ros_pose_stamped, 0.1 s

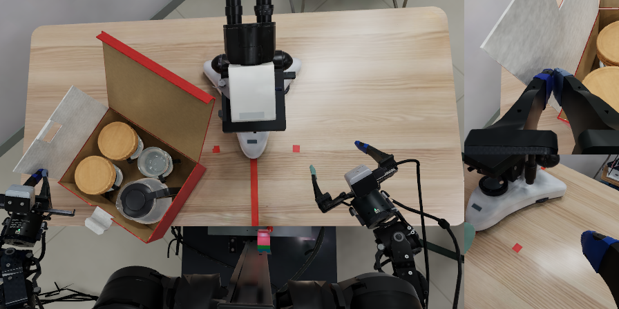R 240 -167 202, 81 43 -39, 51 -85 11, 100. L 204 456 223, 92 1 -39, -12 -94 -32, 0. Camera 143 -4 926, 14 7 -99, 1 -100 -7
right_pose: {position: {x: 0.2399, y: -0.1671, z: 0.2018}, orientation: {x: -0.796, y: -0.249, z: -0.542, w: 0.103}}
right_gripper: {position: 0.0995}
left_pose: {position: {x: 0.2043, y: 0.4563, z: 0.2225}, orientation: {x: -0.822, y: 0.141, z: -0.542, w: 0.099}}
left_gripper: {position: 0.0000}

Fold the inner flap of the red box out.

left_pose: {position: {x: 0.2248, y: 0.4850, z: 0.2127}, orientation: {x: -0.837, y: 0.118, z: -0.514, w: 0.142}}
